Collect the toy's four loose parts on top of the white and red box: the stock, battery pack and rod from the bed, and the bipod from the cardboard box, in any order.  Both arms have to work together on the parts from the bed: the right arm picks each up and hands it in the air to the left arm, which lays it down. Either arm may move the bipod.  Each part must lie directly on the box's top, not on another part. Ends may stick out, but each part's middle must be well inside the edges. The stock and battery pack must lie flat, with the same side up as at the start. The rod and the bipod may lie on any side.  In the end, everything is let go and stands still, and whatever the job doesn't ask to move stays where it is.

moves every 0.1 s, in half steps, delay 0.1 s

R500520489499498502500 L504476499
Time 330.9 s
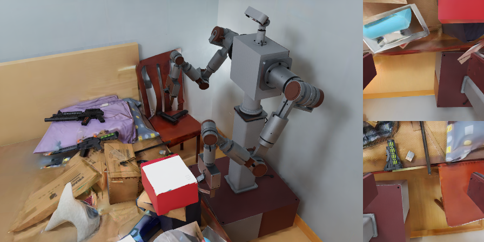C534 R481791733476597494470499595084e546777772 L533787524502600501467500594084e590762537

R498540480499498504500 L513460492
R501568466498496506500 L517428489
R501588456497494509500 L521402488
R505600451497492509500 L501396496503486497500
R504606448497492509500 L483394505506476494500
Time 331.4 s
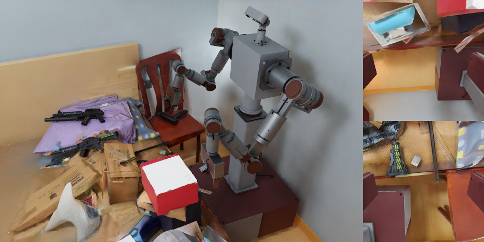C534 R481810723470595489466500594084e559780772 L536765523503600501464500593084e581754534

R502606448497494509500 L455432520510464489500
R502606446496494511500 L436468524514456486500e448438490
R502608446496492511500 L426484535515450486500e448448514
R504608446497492509500 L424486535515450486500
R502606448497492509500 L425490537516450485500
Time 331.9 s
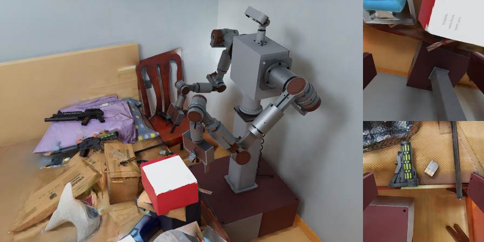C534 R482839709463591483460501592084e574781770 L519753531511598517429496570084e566736531

R500606445496492511500 L423488536516450485500
R503600450497494509500 L429490532514452486500e464446513
R502592454497494509500 L434490530513456488500e473450505
R498566465497494508500 L452496521512468491500
R498542476499496504500 L467498514506478494500
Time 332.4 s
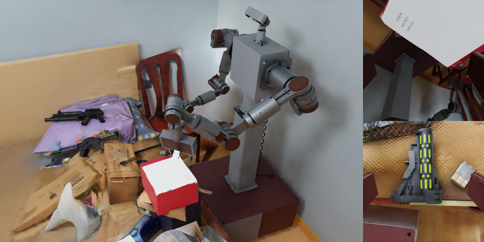C534 R484865696457588478455501589084e578782765 L500749541511594533407498536084e556724537

R497520490 L488502504504488495500
R496502499 L499506497
R496498501 L503508497
R496498501 L504508495
L502508494
R497500503 L503508497
R497500501 L503506499
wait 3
R487520495
R472540490
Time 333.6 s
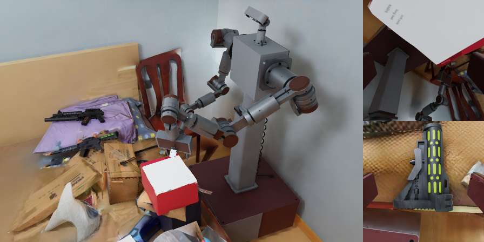C534 R482869694456587477455501589084e575782762 L498749542511593536405499531084e554721538

R460554486
R455566484497498501500
R462550487
R476534489
R484526490
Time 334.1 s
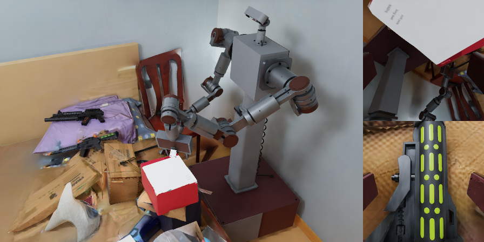C534 R472883691456586476454501589084e565782757 L498749542511593536405499531084e554721538

R486522493
R491512495500500500460
R497502497500500500460
R500500500500500500460
R500500500500500500460
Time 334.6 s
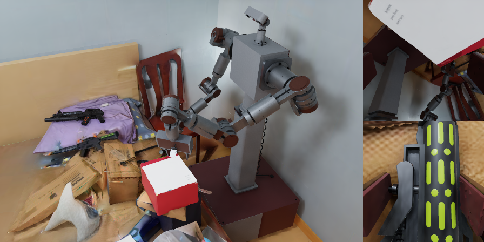C534 R471886690456587476454501589056e562782754 L498749542511593536405499531084e554721539

R500500500500500500460
R500500500500500500460
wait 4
R504474501 L499498515
R505450504 L497496531
R508426501 L495496551
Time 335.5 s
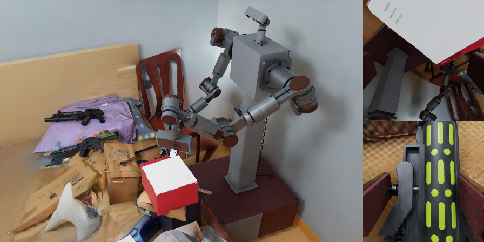C534 R471880689456586475453501588056e564782756 L498749544511593536405499530084e554722541

R515408501500496500490 L494496566501498498500
R521396488500490500490 L495494581503496499500e496514530
R524392479502486501490 L493494591e498516529
R527392467500478500490 L494494594502498501485
R529388455500474500490 L494494595503498499485
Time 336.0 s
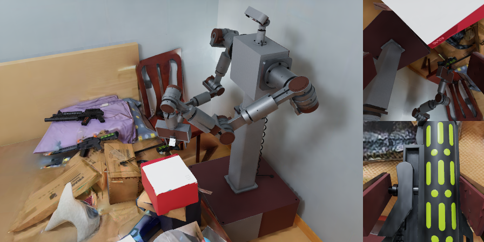C534 R477853685459587471444501583056e568782761 L496747566510592537404499527075e552724550

R529388455500474500490 L492494595503498499494e494504534
R528384451500472500490 L492492595e497504527
R530386451500472500490 L494494594502500501500
R528386451500472500490 L494494594503498499500
R528384451500472500490 L496496594503498499500
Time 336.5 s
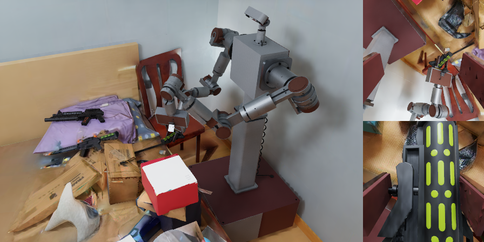C534 R485822673469587462424501565056e560781759 L494745591510591539403500525070e551726562

R528386451500472500490 L496496594502498501500e496500522
R528384451499472502490 L498500595e498500512
R529384449497472501490 L501504594500500500500
R528384451500470500490 L503506592
R528384451500470500490 L503508592e496494505
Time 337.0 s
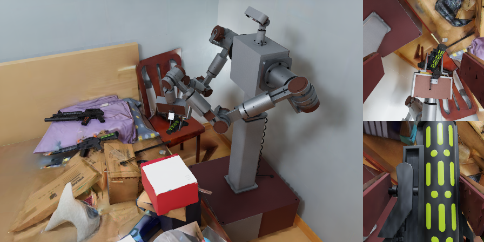C534 R494791659481587455409501541055e543777746 L494745617509591540403499523070e550725571

R526390452498474499490 L504510580e494492494
R525396454500476500490 L506508568
R521422465499482502490 L504506548
R511444476499488502490 L503504533e496492488
R506474489500494500490 L503502516e497494484
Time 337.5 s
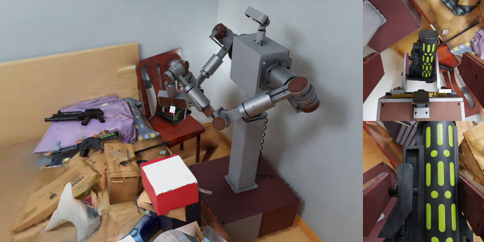C534 R500768649490587451403501523055e529768730 L495748634509591540403500523070e549724573

R501494496
hold
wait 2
L502520507
L504540514
L507554522500498500500e509522480
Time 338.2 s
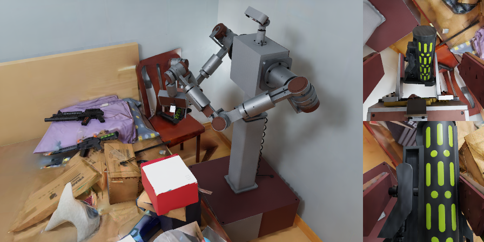C534 R500766648490586450402501522055e528767728 L496751636509591540403499523070e549724571

L510564527e509520474
L507552517
L504534512
L502528511
L502524511e496488471
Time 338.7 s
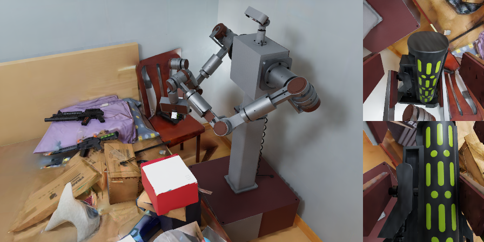C534 R500766648490586450402501522055e528767728 L497763640509591540402499522070e551728568

L502512505500500500460e492484469
L499502496497500501460
L500500500499500502460
L500500500500500500460
L500500500500500500460
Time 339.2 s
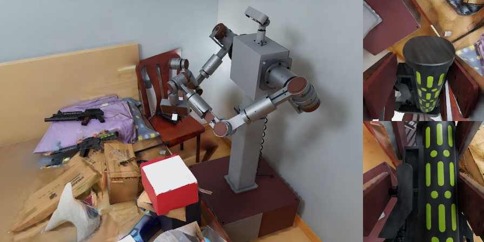C534 R500766648490586450402501521055e528767728 L497766641508591540402500522043e551728565

L499500502500500500460
hold
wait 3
R500500500500500500528
R500500500500500500528
R500500500500498500519
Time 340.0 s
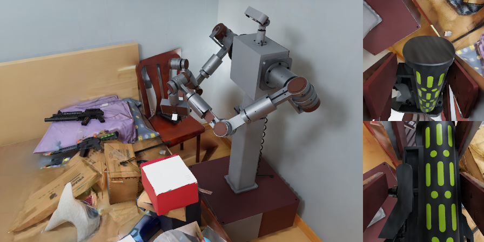C534 R500766648490586450402501521082e527766728 L497766641509591540402500522043e551728565

hold
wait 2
R501478509
R502456518
R507436539 L495500477
R513424560 L491500454e496484452
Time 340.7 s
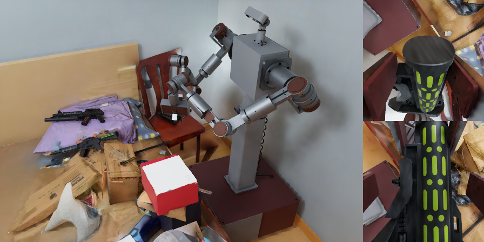C534 R501759653491587451402501521082e525766729 L497766640509591540403500522043e551727562

R513468588500502500500 L483500422500498500490e499482430
R514514611500504500500 L475500396500496500490
R495554604500512500460 L470500387500488500490
R475578589502518501460e543548630 L467500384500484500490
R462592576503522499472e555542632 L464502379500480500490
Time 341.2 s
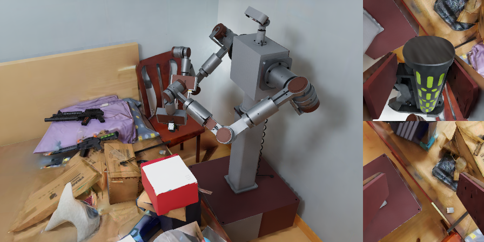C534 R501763677486586451404501529047e529769744 L490766614506591541401499515043e553725546

R454598564501524498488 L464500381500478500490
R453602562503524499495 L466500382500480500490
R453604562503524499500 L466500382502480501490
R453600562501524498500 L464500381502478501490
R454602564501526498500 L464500379500478500490
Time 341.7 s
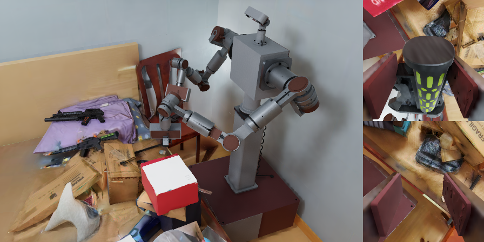C534 R488789693477587456413502550037e547777769 L481766581497591542400499495042e557722531

R455602560503524499500 L466500382500478500490e507482473
R455600560503524499500 L464500381501478498490e504480478
R454598558500524500500 L467502384501480498490
R453600560500524500500 L469502383500480500490
R453598560501524498500 L484510397500484500490
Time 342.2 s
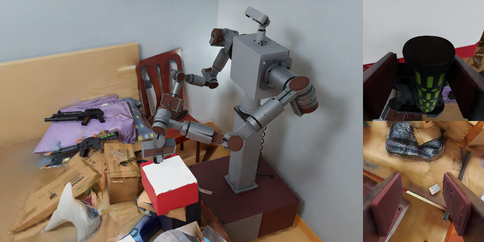C534 R474816709467587463428502569037e561779780 L471767550490591541403500476042e559716523

R456600559503524499500 L497516412500490500490
R454600558503524499500 L504516436
R452598557500524500500 L510516455
R453598555500524500500 L506508477e504508499
R455600554501524498500 L502502494e500510506
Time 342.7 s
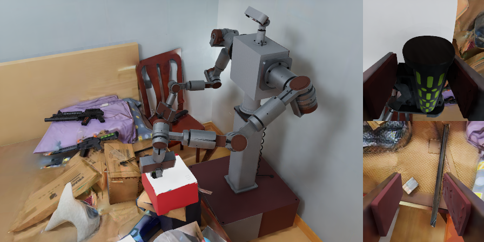C534 R462844726461588474445501584037e565779779 L472771533488591540404500471042e560712519

R459600537501518498500
R465596520500510500500
R475572506
R486550497
R493522495
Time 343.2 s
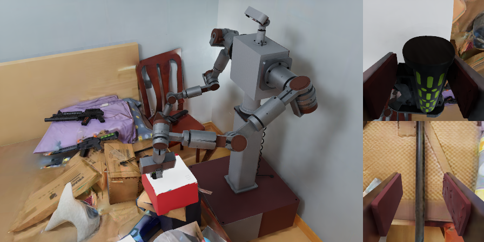C534 R454866732459588478454501589037e562780775 L472770533488591540404500471042e560712519

R497504497
hold
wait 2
R495520496 L500506500
R492544493 L500510500
R491560488 L497512501
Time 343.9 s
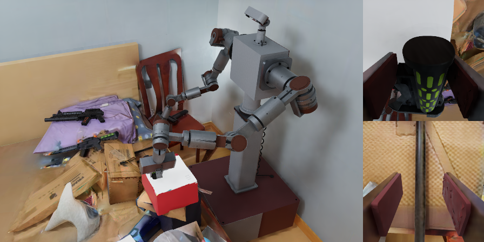C534 R453871731459588478454501589037e559780772 L471771534487591540404499472042e560713519

R489572488 L497512501
R491556490 L500512500
R492536493 L500514500502498501490
R491528495 L500512500
R491524495 L500510500
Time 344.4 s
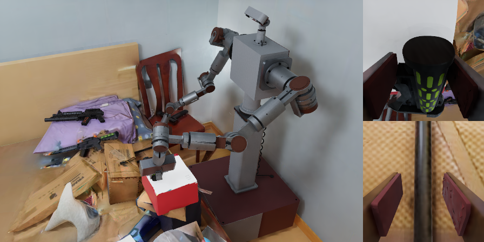C534 R451885729459588478454501589037e553779767 L471774534487590541404499471042e560714520

R496512499500502500463 L498504499500500500516
R500502500500502500463 L500502500500500500516
R500500500502500501483 L500500500500500500511
R500500500500500500484
R500500500500500500484
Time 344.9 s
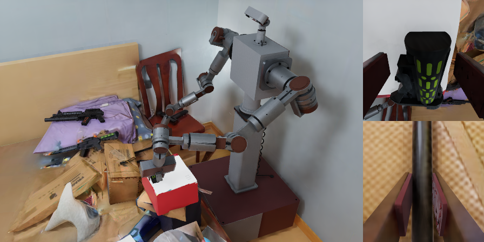C534 R450887728459588478454501589016e552779766 L471775534487590541404500471059e560714520

R500500500500500500484
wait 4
R511478506 L500484500
R521456512 L500466500
R532428518 L499448502
R541408523 L501430504
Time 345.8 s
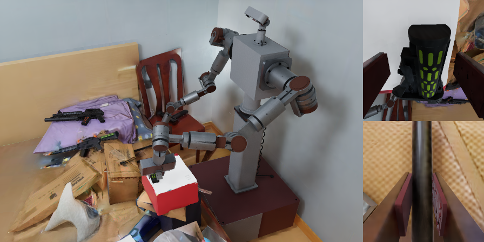C534 R454877729459588477454502589016e558780770 L472769534488590541404500471059e560713520

R540392518 L508434526499506502500
R545384518 L514444550499512502500
R541382498502492501490 L523466572500516500488
R544384477502488501490 L528482588500518500488e494540534
R543394450500482500490 L530488594498518499495e491542543
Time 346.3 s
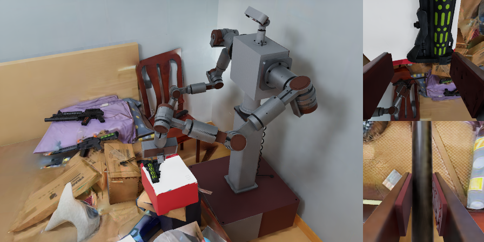C534 R465845730460588476450501587016e569779780 L476756549491590542402499482048e559713522

R540404429500478500490 L530490594498518499500
R540414419500476500490 L530490594500518500500
R537416409500474500490 L529488593500518500500
R535416406500474500490 L529488593500520500500
R537416407500474500490 L530488594500520500500
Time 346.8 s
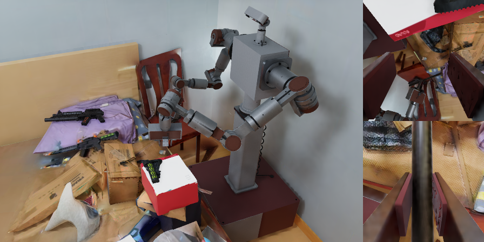C534 R476822709466589468432500573016e565780776 L484752574498591542400499499047e556721532

R537416407500474500490 L530488595500518500500e485516554
R535416406499472502490 L528486595500518500500e484512556
R535414406499472502490 L528490595500518500500
R537416407500474500490 L527492597500516500500
R537416407500474500490 L523496595500512500500
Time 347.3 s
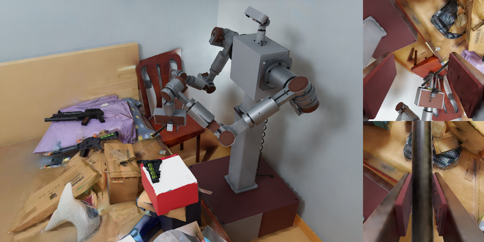C534 R486799684476589461416500554016e550779760 L492749600505591541401499515047e552723545

R535414406498474499490 L521498597500512500500
R536414405498474499490 L518502598500510500500e486490540
R537412403499472502490 L514506598500506500500e488486534
R537416409499474502490 L510508586
R532420416499476502490 L508508573
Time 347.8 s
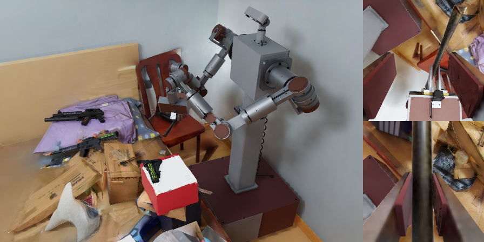C534 R496777659486588456405500532016e535773738 L496750625509591541403499522047e549723556

R525440437500482500490 L507506553
R518460455498488499490 L504506536e491478495
R508480477500494500490 L502502518e491478482
R501496496 L499502502
hold
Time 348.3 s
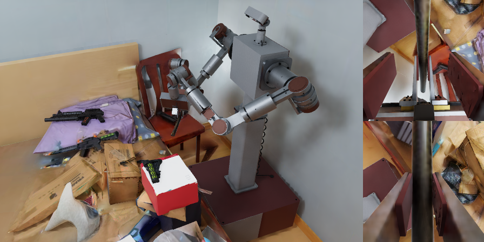C534 R500767649490588454402501522016e529766725 L498752634509591541403499523047e548721560

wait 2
L502516507
L503534516
L505546521
L506554525503498499500e507516492
L505544521e505508487
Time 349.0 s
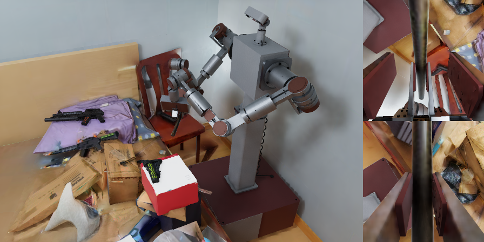C534 R500768649490588454402501522016e529766725 L498760639508591542402499522047e549724560

L502530511
L501522509
L503522510
L502512505500500500460
L501502503500500500460
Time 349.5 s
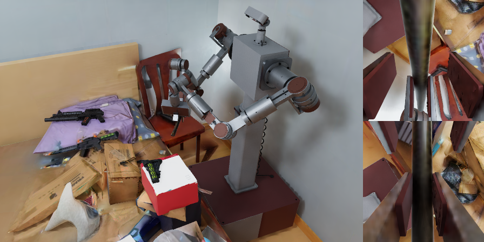C534 R500768649490588454402501522016e529766725 L499767641509590542402500521027e550726560

L500500500500500500473
L498500499500500500484
L498500499500500500484
L500500500500500500484
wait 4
R501500498500500500528
R500500500500500500528
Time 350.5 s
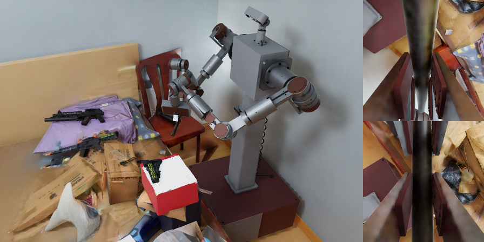C534 R500768649490589455402501522026e529766725 L499767641509590542402500521016e550727560

R500500500500500500517
hold
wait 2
R502478511
R503454520
R497450556 L495500477
